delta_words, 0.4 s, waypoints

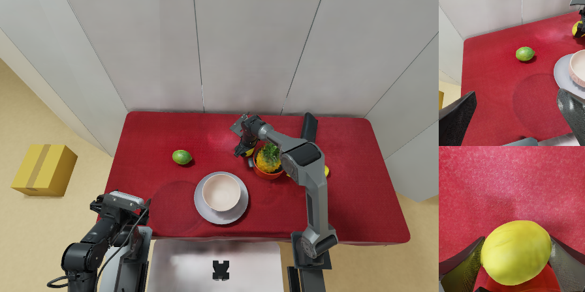R 121 914 520, 2 99 16, 69 -13 71, 75. L -269 707 226, 14 58 80, 97 10 -24, 100. Camera 962, 0 87 50, 100 0 0

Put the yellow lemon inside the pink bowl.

R left 2 up 23 away 5 tipleft 1 close 41 L right 0
